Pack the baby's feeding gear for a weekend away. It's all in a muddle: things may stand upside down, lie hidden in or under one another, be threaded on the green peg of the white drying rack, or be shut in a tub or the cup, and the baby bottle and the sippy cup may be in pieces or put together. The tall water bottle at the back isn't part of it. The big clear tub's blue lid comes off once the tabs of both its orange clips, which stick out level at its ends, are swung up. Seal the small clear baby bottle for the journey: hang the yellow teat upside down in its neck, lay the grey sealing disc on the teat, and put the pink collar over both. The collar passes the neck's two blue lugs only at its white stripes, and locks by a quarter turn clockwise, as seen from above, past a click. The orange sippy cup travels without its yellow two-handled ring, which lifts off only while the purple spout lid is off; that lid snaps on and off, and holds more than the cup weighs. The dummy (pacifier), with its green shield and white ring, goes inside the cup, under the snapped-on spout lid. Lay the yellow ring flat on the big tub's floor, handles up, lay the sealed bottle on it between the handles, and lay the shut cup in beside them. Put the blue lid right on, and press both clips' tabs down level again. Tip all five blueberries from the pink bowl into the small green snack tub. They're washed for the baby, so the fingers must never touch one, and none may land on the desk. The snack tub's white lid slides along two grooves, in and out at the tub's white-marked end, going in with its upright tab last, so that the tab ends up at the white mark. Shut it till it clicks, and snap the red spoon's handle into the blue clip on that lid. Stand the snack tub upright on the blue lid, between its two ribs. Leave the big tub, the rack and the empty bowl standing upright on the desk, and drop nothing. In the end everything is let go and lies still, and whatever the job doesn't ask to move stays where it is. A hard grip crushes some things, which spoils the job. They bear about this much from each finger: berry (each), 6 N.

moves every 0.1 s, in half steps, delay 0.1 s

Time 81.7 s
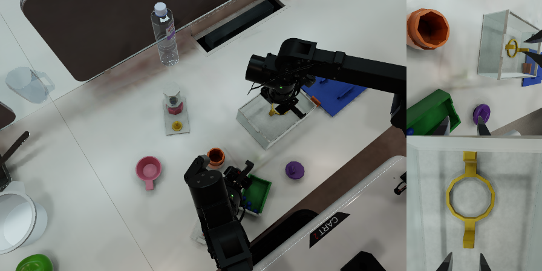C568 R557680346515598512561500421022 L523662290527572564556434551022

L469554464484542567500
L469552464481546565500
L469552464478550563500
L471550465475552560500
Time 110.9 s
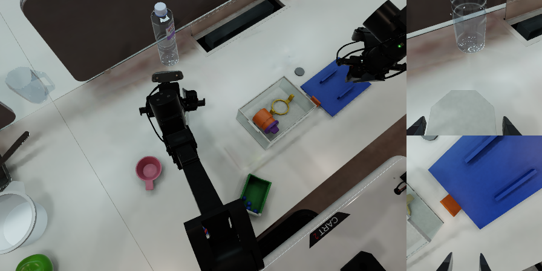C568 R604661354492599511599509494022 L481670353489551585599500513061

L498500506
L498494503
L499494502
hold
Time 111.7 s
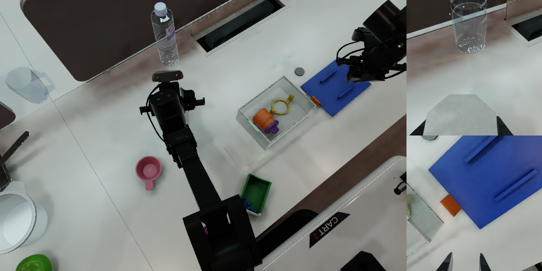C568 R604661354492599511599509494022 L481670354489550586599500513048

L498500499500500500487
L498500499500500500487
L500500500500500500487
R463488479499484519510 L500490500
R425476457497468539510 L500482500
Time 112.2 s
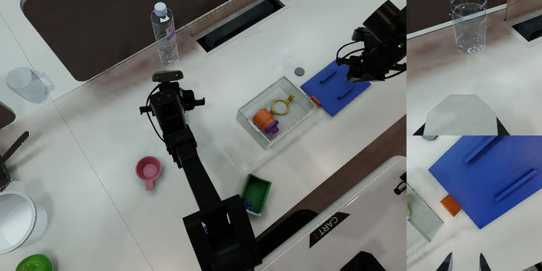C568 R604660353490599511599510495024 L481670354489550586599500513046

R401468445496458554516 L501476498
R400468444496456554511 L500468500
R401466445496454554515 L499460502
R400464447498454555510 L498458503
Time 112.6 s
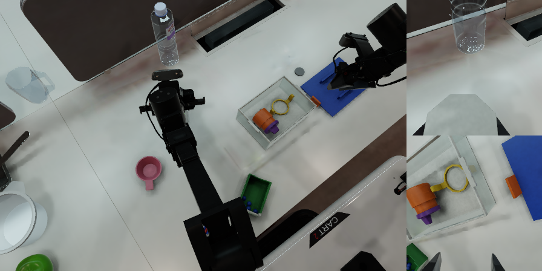C568 R587655344459591503590540518043 L482668354489552585599500513046

R402464448501454554514 L499432502
R401462445501452554509 L500404500
R403462447501452554508 L509386494504498491490
R405464448499452553500 L518388488502496480490
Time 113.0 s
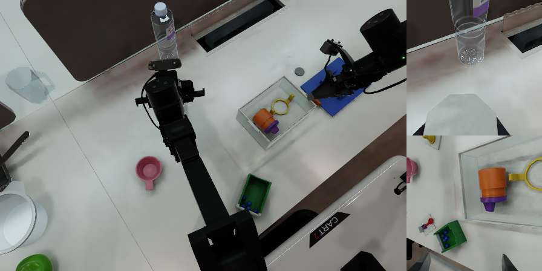C568 R570648333433573486564566540059 L481656354489551585599499513046

R409464448500454552500 L543434474498490454490
R412462448502454550500 L564472464498486433490
R445474466503470534500 L575500462496484422490
R478486487503486517500 L572506463496484419490
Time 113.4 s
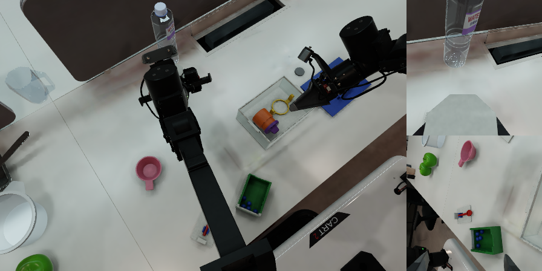C568 R554643324421552466530580552062 L488645349497554584593472521046

R494492498501496508500 L570502463493482419490
R498496499 L571500465492480421490
R498496499 L574500464488480423490
R498496499 L575502462484482422490
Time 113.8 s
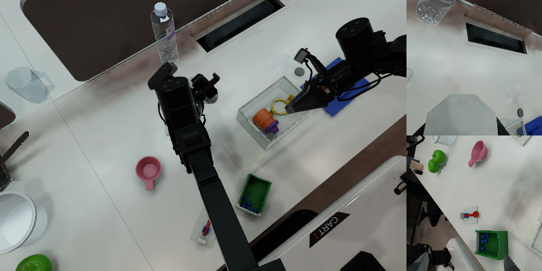C568 R552642323420549464525581554062 L501647342513556582565433536046

L572502463482482421490
L572502463480482420490
L574502461479482422490
L574500461476482422490
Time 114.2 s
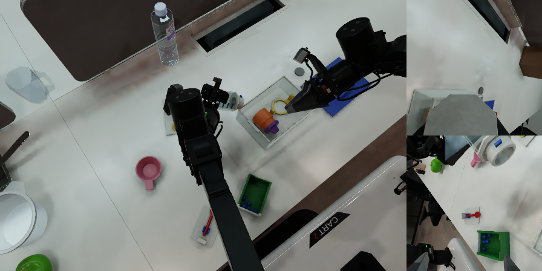C568 R552642323420547463524581553062 L514649334529557577523418552046

L572498463474482426490
L573498466472482424490
L574498464468482427490
L572498463466484427490
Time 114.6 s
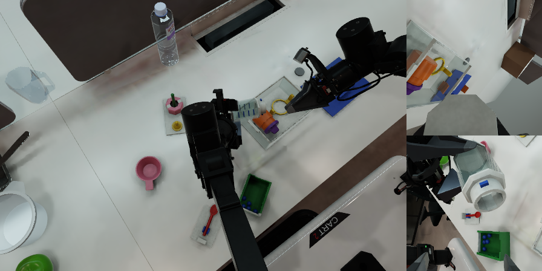C568 R552642323420547463523581553062 L526651327544554572479428567046

L572498463463486428490
L572500463462486429490
L548496477476492454490
L521490491491498479490
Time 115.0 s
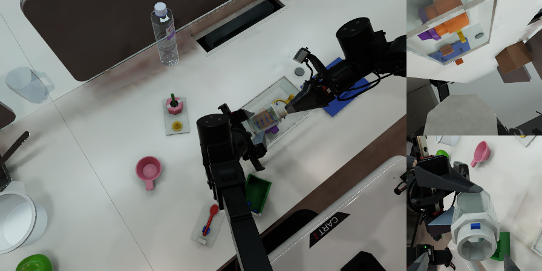C568 R552642323420547463523581554062 L539652320558549565448460576046

L506488499500500493490
L506492499
L504492501
L503494500
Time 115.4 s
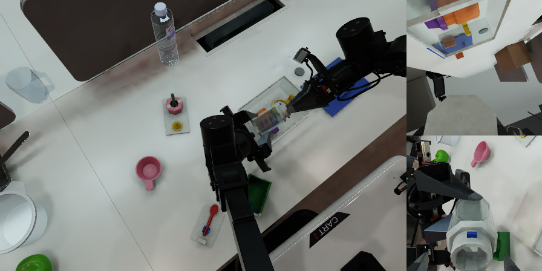C568 R552642323420547463523581554062 L540652319559548565445465576046

L504494498
L503496500
hold
hold
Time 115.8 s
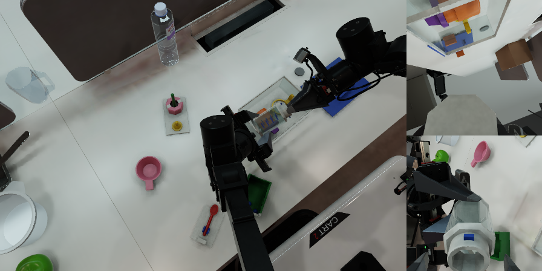C568 R552642323420547463523581554062 L541651319560547565445465576046

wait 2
R483510493
R465520487
R460524487
R467520491
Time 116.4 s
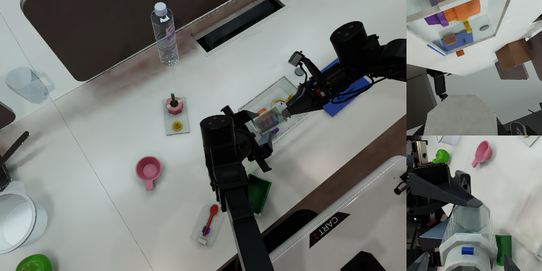C568 R549644322420547462522581554062 L541651319560546565445465576046

R475514494
R476514496
R484510499
R492506501
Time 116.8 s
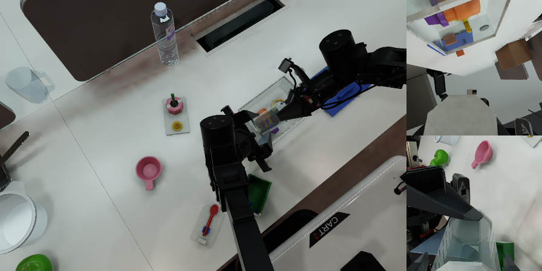C568 R544647320420547462523581554062 L541651319560546565445465576046

R498502503498504499471
R498502503498502499471
R499502502498502499483
R499502502500502500487
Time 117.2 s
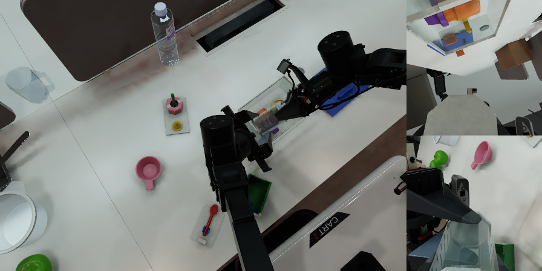C568 R544647320420547463523582553046 L541651319560546565445465576046

R499502502500502500487
R499502502501502498487
hold
hold
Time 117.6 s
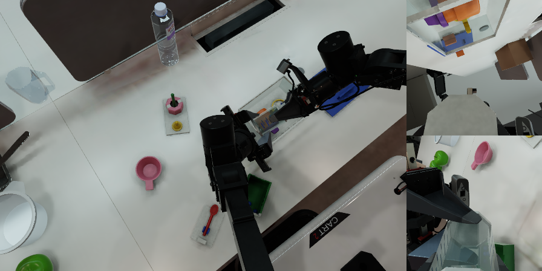C568 R544647320420547463523582553046 L541651319560546565445465576046

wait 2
L500500500500500500515
L500500500500500500515
L500500500500500500511
R501492496 L498504499
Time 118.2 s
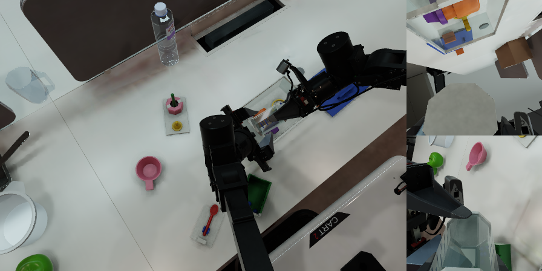C568 R544648320420549465526581553046 L541650319561546565445465576059

R500492497 L498504499
R500492497 L498504499
R500494497 L498504499
R522510486508494486490 L477490477
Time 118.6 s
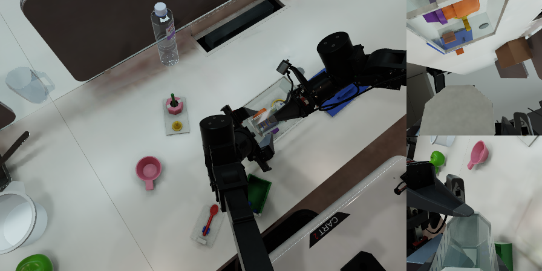C568 R544648320420548464525581553046 L541650319561546565445465576059

R546526476516490467490 L456474455
R557556457528484449490 L440480436504498522500
R560584439533480435490 L431496432513496544500
R555588439540476436490 L434514427515500559500
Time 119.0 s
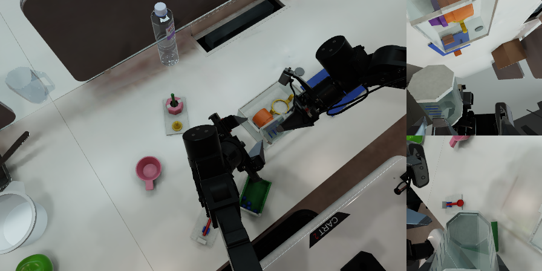C568 R550653314435567465535568564046 L532646311556548568446459574059

R552584446544474438490 L433522428513504565500
R551578452547472440490 L457516457506504543500
R551574455547470443490 L483512483501504520500
R552570458548466446490 L500510497498502506500
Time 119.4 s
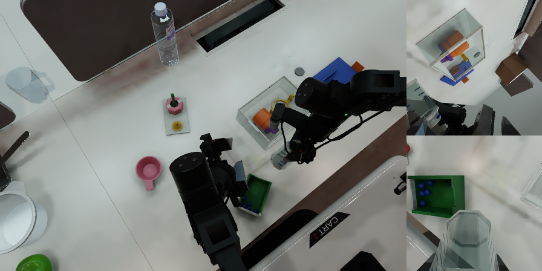C568 R558667302470593477540534585046 L522647301540557572462439570059

R551568462548464448490 L501508498
R538564480535476464490 L501508498
R527560497521488478490 L498506499
R518546510512496489490
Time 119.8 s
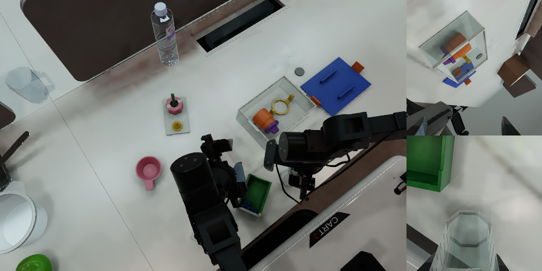C568 R564679293497600495526505596046 L522648300539558571464439570059

R512536511509498494490
R509520509506500495490
R509510509506500495490
R510508507506500495490
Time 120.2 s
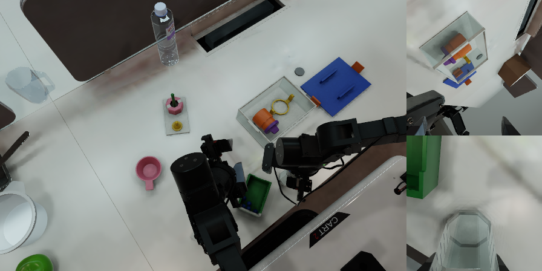C568 R564684294499600497525503597046 L522648300539558571464439570059

R510508507506500495490
R510508507506500495490
R510508507506500495490
R510508507503500495490
R509508509
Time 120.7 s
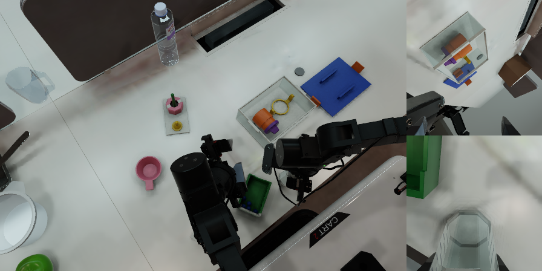C568 R564684294499600498525502597046 L522648300539559571464439570059

R509508509
R508508506503500495514
R509508504503500495510
R511506505503502495506
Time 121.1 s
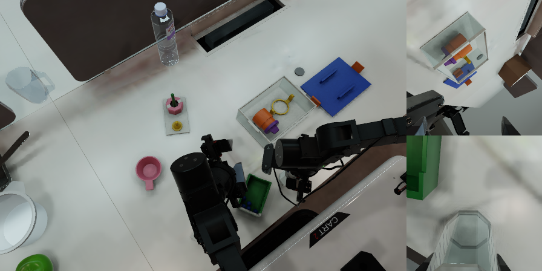C568 R564685294500600499525501597052 L522648300539559571464439570059

R505498503
R503496502
R502496501
R502466501 L481516516508512523494
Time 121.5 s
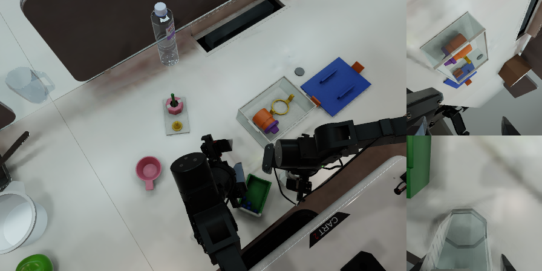C568 R565686295501600500525500597056 L522648300539559571464439570059

R500434500 L464530531517522549494
R503414502 L448534542523528565490
R508412503 L445528547527532570493
R538436526499508502500 L445528547524534570490
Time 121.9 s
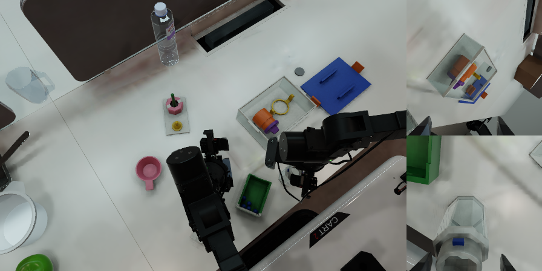C568 R565674296500600500525500597056 L516655305532563571492428568050

R565458550497518505500 L446528545521534571493
R574476562497522508500 L445528544520534573490
R566484559496522509500 L443528546518534571493
R534492531497512508500 L443526546517534573491
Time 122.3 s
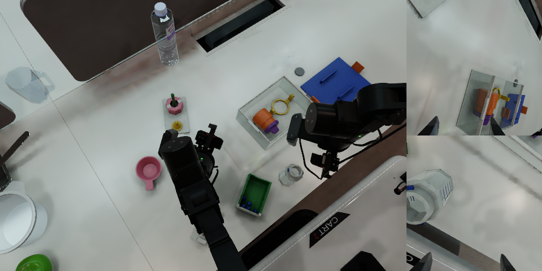C568 R577666306498600500537500593056 L507663313520567572537427557038

R507498507497502505500 L445526547515534572494
R495502494 L445524547514534571493
R495500494 L445524547513536572500
R496500495 L443524546510536573500
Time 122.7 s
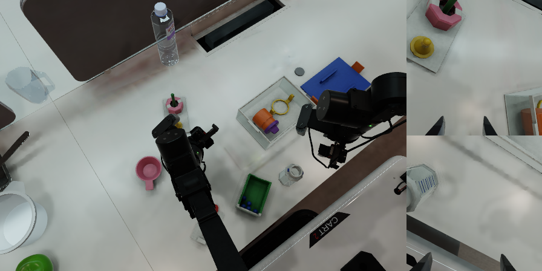C568 R580665309496600500541502591056 L497670320508568573575448540029

R496500495 L442524547507536573500
R496500495 L443522546505534572500
R498500496 L443522546505534572500
L464508531505522548500
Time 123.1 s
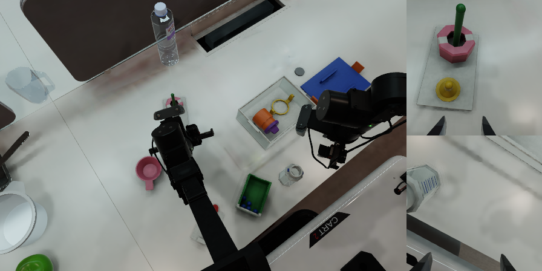C568 R580665308495600499540503592056 L488677328496567574597485519028

L481494516506510523500
L493484510504504508500
L495486507
L497490505
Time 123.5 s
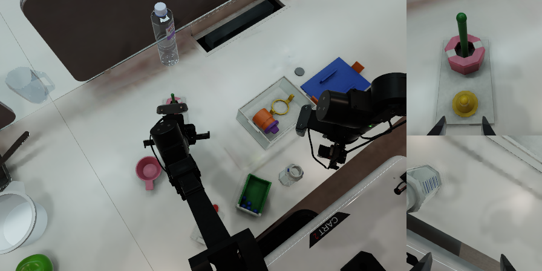C568 R580665308495600499540503592056 L485679330492566575599500511028

L496494502
L498494503
L499494502
hold
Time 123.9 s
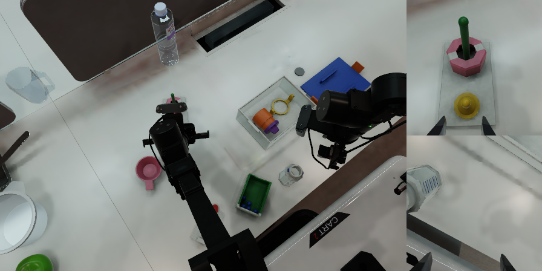C568 R580665308495600499540503592056 L484678331492565575599500511028

hold
L498518513
L496540527503498500500
L496546527
L498536523
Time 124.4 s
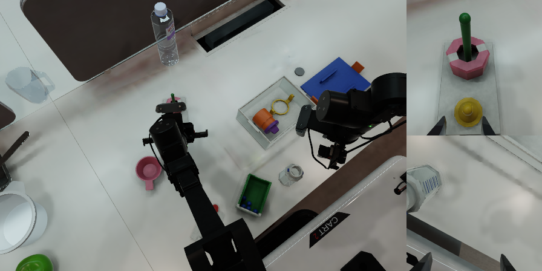C568 R580665308495600499540503592056 L484683333492565575599500511028

L498522523
L497522518
L499516509
L499506504
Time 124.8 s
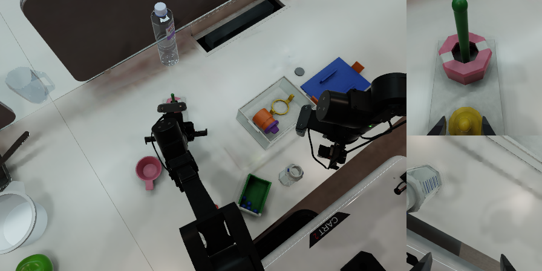C568 R580665308495600499540503592056 L483688336492565576599500511028

L499500504
hold
hold
hold
